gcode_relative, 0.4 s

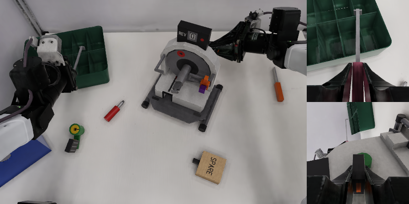R 490 -123 180, 40 88 -26, -10 -24 -97, 16. L 409 302 164, 94 1 -35, 2 -100 1, 16. Camera -3 6 703, 50 7 -86, 4 -100 -5

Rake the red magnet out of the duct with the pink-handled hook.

T1 G91 G1 X0.0 Y0.0 Z0.0 A0.0 B0.0 C0.0 S3.8
T2 G91 G1 X-33.7 Y-31.7 Z-2.3 A0.1 B-0.4 C-7.0 S0.0
